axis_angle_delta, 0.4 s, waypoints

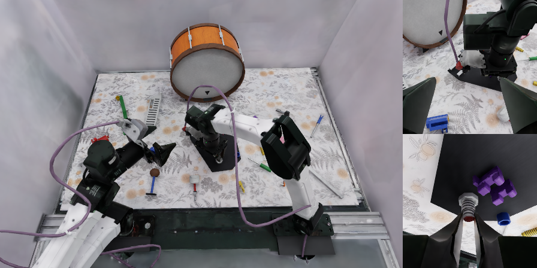R 252 -28 42, 2 -2 -100, 79 -61 3, 14. L 226 157 250, 74 -67 -8, -67 -74 1, 88. Camera -126 23 853, 51 2 -86, 0 -100 -2

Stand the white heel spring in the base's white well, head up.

right position: 0.1 -0.1 -0.3; rotation: 0.08 0.51 -0.86 0.6; gripper: 0.0
left position: 0.1 0.1 0.0; rotation: 0.07 0.13 0.99 0.3; gripper: 8.9
